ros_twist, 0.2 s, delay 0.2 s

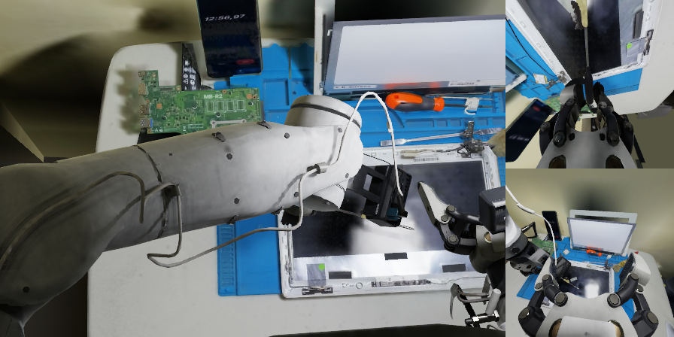R 354 -244 217, 96 13 -25, 13 -99 -2, 120. L 366 -59 57, 0 1 -100, -94 35 0, 14. Camera 188 15 1057, 22 -2 -98, -9 -100 0

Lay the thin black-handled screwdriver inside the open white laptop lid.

right_twist: {linear: {x: 0.000, y: 0.000, z: 0.000}, angular: {x: 0.00, y: 0.00, z: 0.00}}
right_gripper: {position: 0.120}
left_twist: {linear: {x: -0.006, y: -0.041, z: -0.073}, angular: {x: -0.01, y: 0.02, z: 0.01}}
left_gripper: {position: 0.000}
